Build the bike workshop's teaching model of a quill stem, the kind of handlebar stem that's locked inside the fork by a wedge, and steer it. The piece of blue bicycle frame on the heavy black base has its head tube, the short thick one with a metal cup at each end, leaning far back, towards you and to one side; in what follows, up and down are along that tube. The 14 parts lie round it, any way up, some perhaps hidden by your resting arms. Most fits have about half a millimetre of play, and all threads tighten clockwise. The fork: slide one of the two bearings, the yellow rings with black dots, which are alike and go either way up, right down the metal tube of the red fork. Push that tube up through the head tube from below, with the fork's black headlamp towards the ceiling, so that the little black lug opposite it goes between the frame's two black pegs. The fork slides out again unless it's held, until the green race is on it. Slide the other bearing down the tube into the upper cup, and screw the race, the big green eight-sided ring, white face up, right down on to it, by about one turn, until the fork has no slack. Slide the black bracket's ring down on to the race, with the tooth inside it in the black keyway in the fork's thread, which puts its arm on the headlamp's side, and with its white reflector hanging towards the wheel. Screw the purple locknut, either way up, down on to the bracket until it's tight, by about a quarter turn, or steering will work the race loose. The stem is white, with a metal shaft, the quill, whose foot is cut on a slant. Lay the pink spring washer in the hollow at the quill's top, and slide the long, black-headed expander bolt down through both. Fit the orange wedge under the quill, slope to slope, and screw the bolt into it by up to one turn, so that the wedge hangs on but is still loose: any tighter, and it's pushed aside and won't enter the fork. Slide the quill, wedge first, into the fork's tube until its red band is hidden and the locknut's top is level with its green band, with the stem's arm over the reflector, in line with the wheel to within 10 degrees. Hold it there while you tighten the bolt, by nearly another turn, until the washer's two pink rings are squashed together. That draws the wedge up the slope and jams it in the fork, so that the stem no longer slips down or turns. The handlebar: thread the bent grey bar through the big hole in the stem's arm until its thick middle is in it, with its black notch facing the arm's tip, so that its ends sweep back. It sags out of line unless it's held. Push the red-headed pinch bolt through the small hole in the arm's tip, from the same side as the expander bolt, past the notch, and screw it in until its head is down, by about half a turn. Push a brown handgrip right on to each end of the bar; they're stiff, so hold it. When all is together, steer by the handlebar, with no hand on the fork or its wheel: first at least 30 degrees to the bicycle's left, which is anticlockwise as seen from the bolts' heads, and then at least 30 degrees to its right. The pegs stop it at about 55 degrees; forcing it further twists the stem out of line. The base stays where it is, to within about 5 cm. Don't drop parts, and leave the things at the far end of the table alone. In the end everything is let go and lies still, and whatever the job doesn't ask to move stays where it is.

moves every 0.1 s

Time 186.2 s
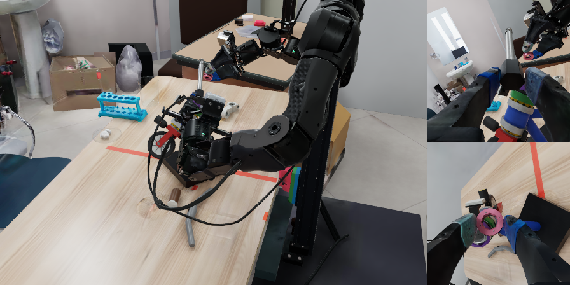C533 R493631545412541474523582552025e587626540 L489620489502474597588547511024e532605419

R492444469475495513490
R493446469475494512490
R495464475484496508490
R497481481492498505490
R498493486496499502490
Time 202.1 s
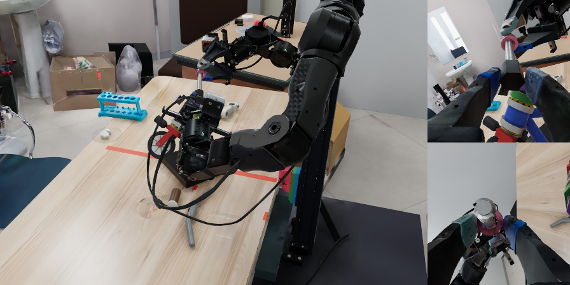C533 R488616513422520440506597524025e577628532 L489621489502475597588547510024e532605418

R501501492
R501502493
R501501493
R500502492
R501502493e503500504
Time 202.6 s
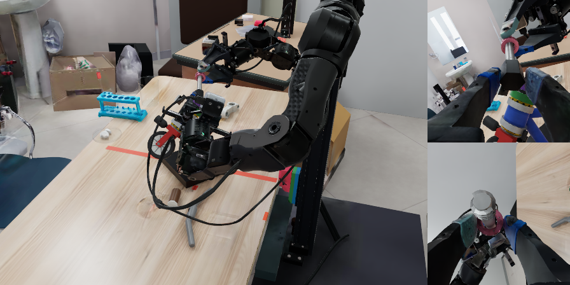C533 R488617510422520440506597524025e577628531 L489621489502475597588547510024e532605418

R501501495e502500505
hold
hold
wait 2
R500500500500500500516
R500500500500500500516
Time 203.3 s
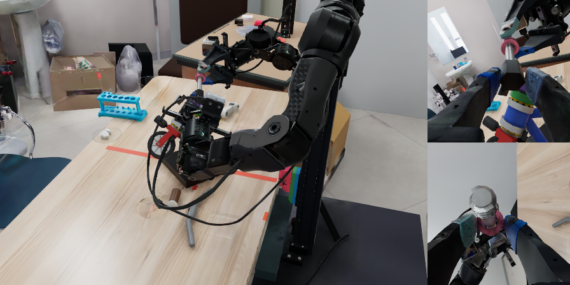C533 R488617509422519440506597524026e578628532 L489620489502474597588547510024e532605418

R510500512502500499513
R520500525504501498500
R525506544511503495500
R526511554517503491500
R522517560521503490500
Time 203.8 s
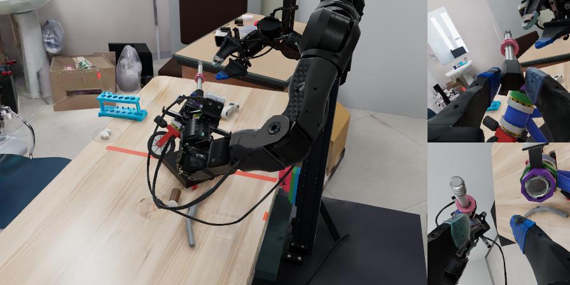C533 R498620526424537446516590540039e585626543 L489621489502475597588547510024e532605418

R519520559522503490500e508492528
R514529558522503489500e506491523
R510533556521503489500
R507539555520503488500
R506541553520503489500
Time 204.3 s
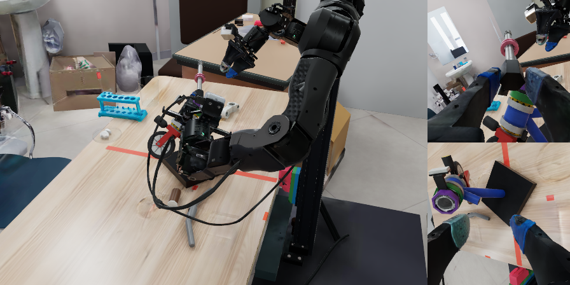C533 R505636554433568469534564569039e588621556 L489621489502475597588547510024e532605418

R504543551520503489500
R503543549519503489500e498489519
R500546546518503490500e493492516
R498549545518502490500
R495551540516502490500
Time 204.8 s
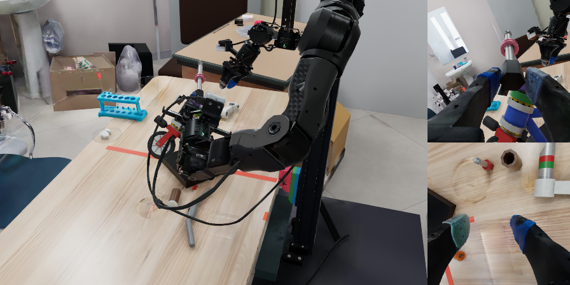C533 R505656575445583496545534582039e587617563 L489621489502475597588547510024e532605418

R493551539515502490500
R493546532513502491500
R494540528511502493500
R495529519508501495500
R496520514505501496500
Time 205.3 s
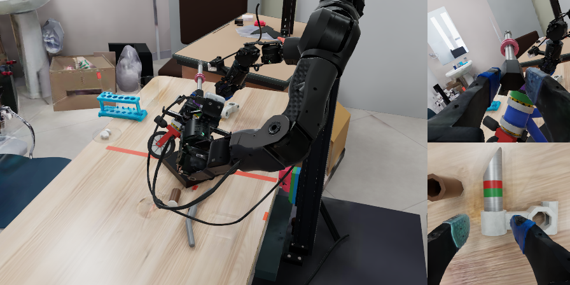C533 R503678592458589518551507586039e574618562 L489621489502475597588547510024e532605418

R496509506
R498502502
hold
R498499500
R498499500
R498499500
hold
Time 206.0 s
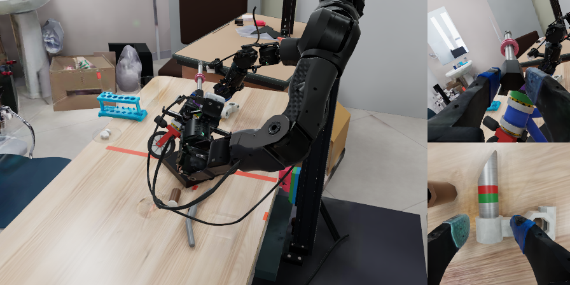C533 R502679593459589519551505586039e571618562 L489621489502475597588547510024e532605418

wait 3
R496507501
R494513502
R494515501500499499500
R497510501
R498507501
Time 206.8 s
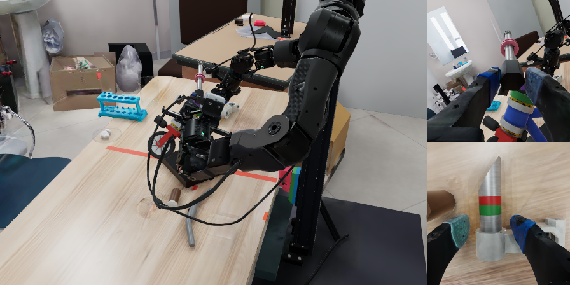C533 R499684594458589519551505586039e566618561 L489621489502475597588547510024e532605418

R498507502
R498508501
R498508501
R498507501
R498506501
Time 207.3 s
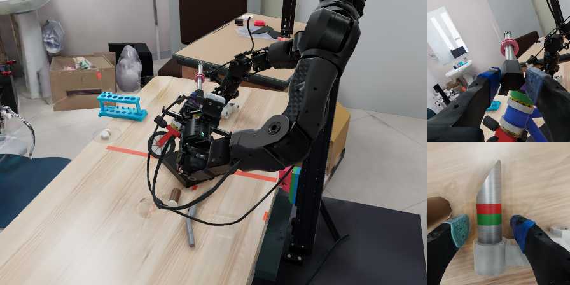C533 R498687594458589519551505586039e563617560 L489621489502475597588547510024e532605418

R498506501
R499504500499500500461
R500501500499500500461
R500500501500500500475
R500500501500500500477
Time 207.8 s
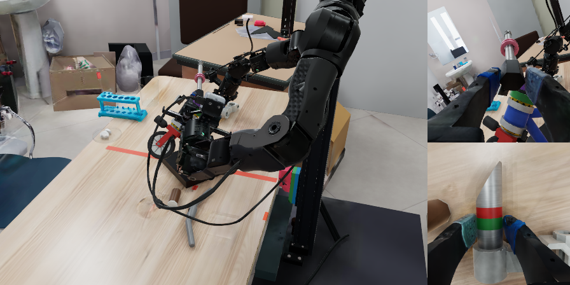C533 R497688594458589519550506586024e560616560 L489621489502475597588547510024e532605418

R500500500500500500478
R501500500500500500477
hold
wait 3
R498485499499501501490 L496499513499496498490
R495470499498502503490 L492497526499492496490
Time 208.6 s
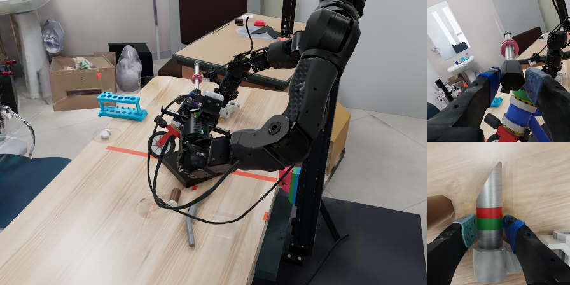C533 R498686593459590517551507586024e562617560 L487621492497477597588545513024e532606420

R482454499496504511490 L489492543500488494490
R473446498493507516490 L486491554500485493490
R468447496491509519490 L486489559501485492490
R466449496490510521490 L485487560502484492490
R467451495489510521490 L483486560501484492490
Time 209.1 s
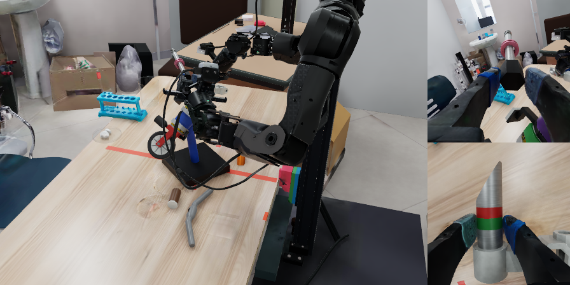C533 R485662592437577512557534575024e566618561 L479620518466483593587533537024e532616430

R466451493488510521490 L483484561501484492490
R465449494488510521490 L488487548501488494490
R462446495488511523490 L493490535502492496490
R461443495488511524490 L494496516500495499490
R462443494487511523490 L498498506
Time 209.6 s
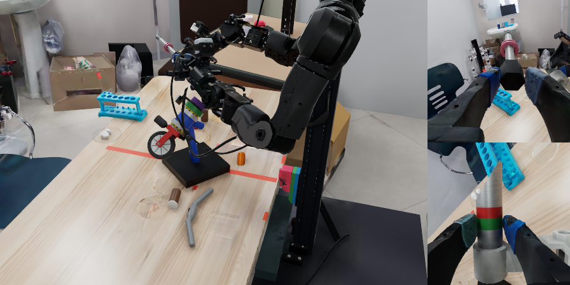C533 R469639588416553511550569553024e560618555 L474616535450486586582525552024e530622446

R462442494487512524490 L499498501
R462442494487512524490 L500498501
R464444493487511523490 L500498501
R465445494487511523490 L500498501
R478462492491507516490 L500498501
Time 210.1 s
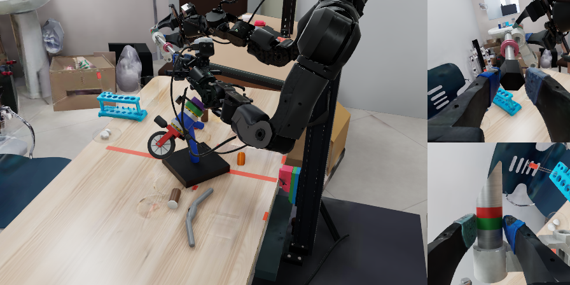C533 R452614584405521521526592528024e548616546 L474616535450486585582526552024e530622447

R491479489495503509490
R499491493498502504490
R500492496499502503490
R500495498e503501503
R500496500e503501505
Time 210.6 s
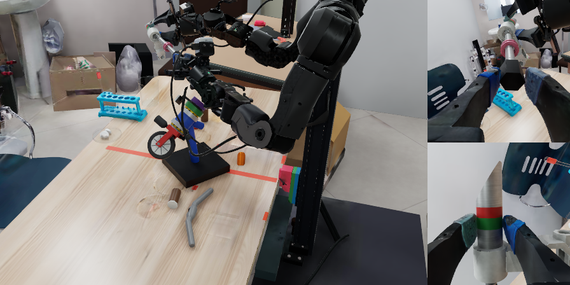C533 R451611581404516523522595523024e546616543 L474616535450486585581526552024e530622447

R500497501
R500497501
R500497501
R500497501
R500498501
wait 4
R501498500
R503497500
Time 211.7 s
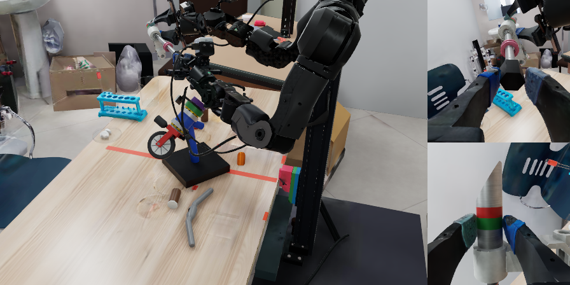C533 R451609581404515524521595524024e547616544 L474616535450486585581526552024e530622447

R505497500500501501490
R506499499
R504502496
R503503496e506503503
R502503495e505503503
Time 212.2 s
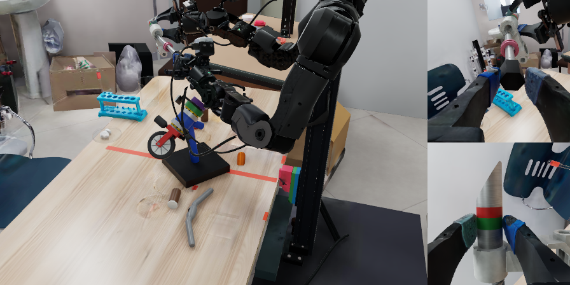C533 R453608581404514525520595523024e548617544 L474616535450486585581526552024e530622447

R502504495
R500504495
R499505495
R498505495
R497505494
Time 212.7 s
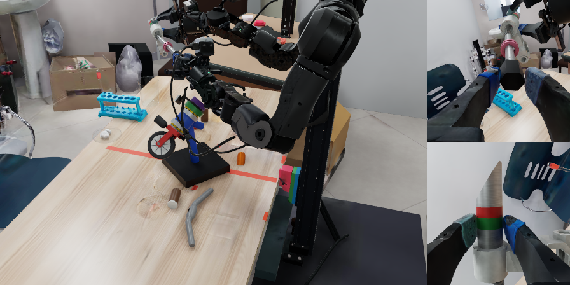C533 R454608581404513526520595524024e549618544 L474616535450486585581526552024e530622447

R496505493
R495505493500498498490
R496505492499495498490
R496505492498493498490
R497505492498491498490
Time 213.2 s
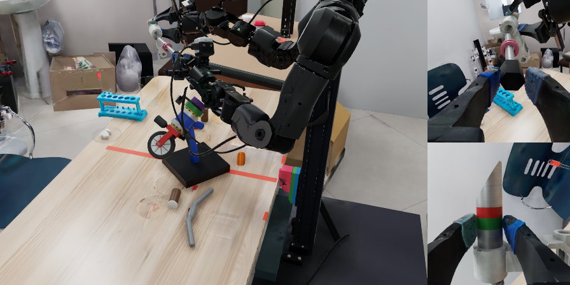C533 R452608580404514522520595525024e548617545 L473616535449486585581526553024e530622447

R497505491498491497490
R498505491498491497490
R498505490497490497490
R499506489497490497490
R499506488497490497490
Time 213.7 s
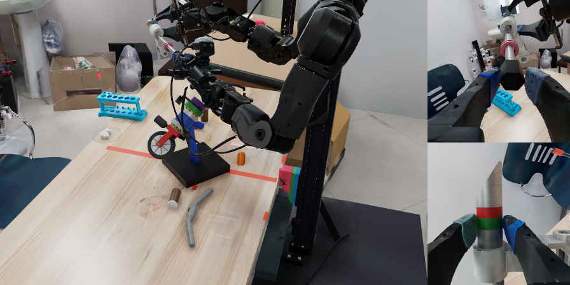C533 R452608580402517512520595526024e548615549 L474616535450486586582526552024e530622447

R500506487498492498490
R501505486498495499490 L498500499
R501506487498496499490e499503491 L498501499
R500507487498495498490e498502491 L498501499
R500500500500500500490 L498501499
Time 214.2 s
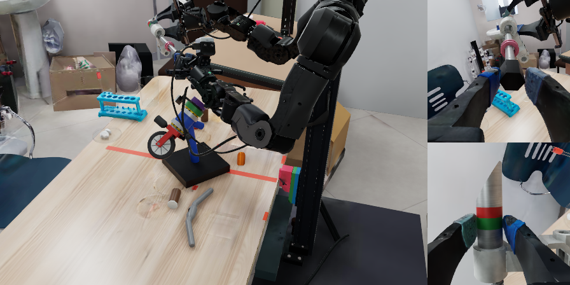C533 R452608580402518510520594527024e548615549 L475616536451485586582526551024e530622447

R500500500 L497501498
R500502498 L497501498
R500502498 L498500499
R500503498 L498500499
R500503498
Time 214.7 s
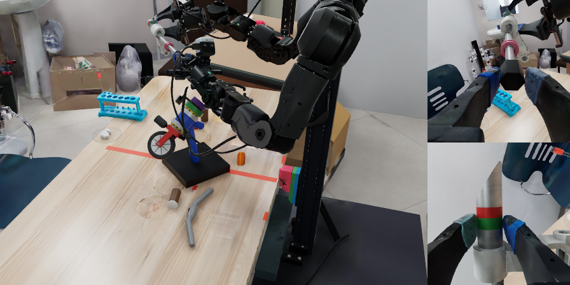C533 R452608580402518510520594527024e548615548 L474616536451486586582526551024e530622447

R500502498
R500502498
R500501498
R500502500500503500490
R499502503500506500490
R501503503500510501490
R502503503500513502490
R502503502500508501490
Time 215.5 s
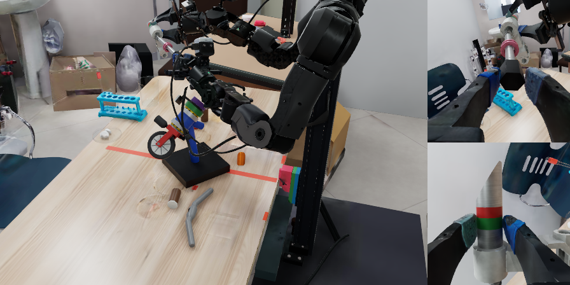C533 R453610580404516522521595524024e548617544 L474616535450486585581526552024e530622447

hold
R501498504
R501498504
R501498504
R501498503
R500499502
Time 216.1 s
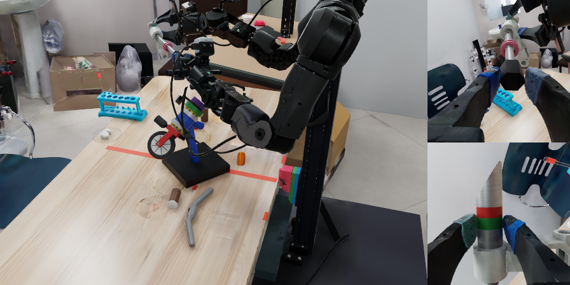C533 R453610580404516523522595523024e548617543 L474616535450486585581526552024e530622447

hold
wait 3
R500499501
R500498502501501500490
R501499500
R502501496
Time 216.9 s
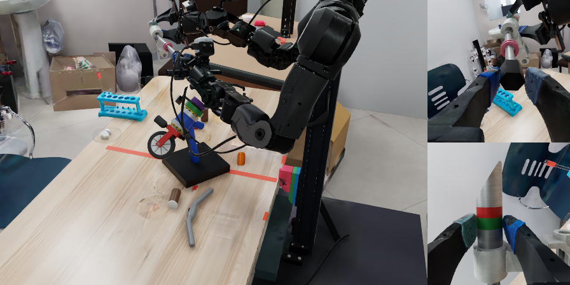C533 R453609581404516524522594524024e548617543 L474616535450486585581526552024e530622447

R502501495e506503504
R502502495e506503505
R500502495
R499503494
R497503494
